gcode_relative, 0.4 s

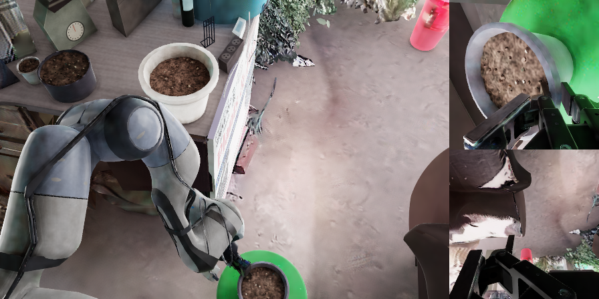R 348 -389 578, 49 0 -87, 1 100 1, 88. L 329 87 -26, -15 -59 -80, 28 75 -60, 19. Camera 48 36 1111, 49 21 -84, 39 -92 0

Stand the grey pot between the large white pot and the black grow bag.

T1 G91 G1 X0.0 Y0.0 Z0.0 A0.0 B0.0 C0.0 S87.7
T2 G91 G1 X0.2 Y-0.1 Z24.2 A0.0 B0.0 C0.0 S6.2
